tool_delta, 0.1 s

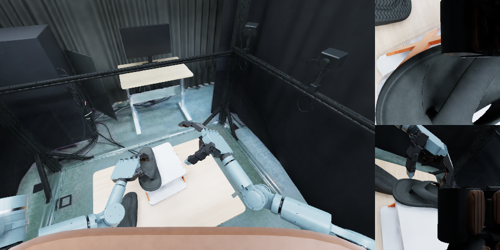R 1 503 402, -75 65 -14, 14 -5 -99, 137, tips -79 -44 123, -121 -197 98, -96 -210 93, -14 -82 61, 5 -92 53. L -219 726 434, 31 95 1, -33 9 94, 94, tips -76 62 115, -96 168 113, -72 181 110, -12 82 60, 8 92 53. Base. Camera 978, 0 68 73, 100 1 0

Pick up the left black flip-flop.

R500500500500500500501t500500500i500500500m500500500r500500500l500500500 L497498490500501500508t500499500i498503499m498503499r500500500 B500500500
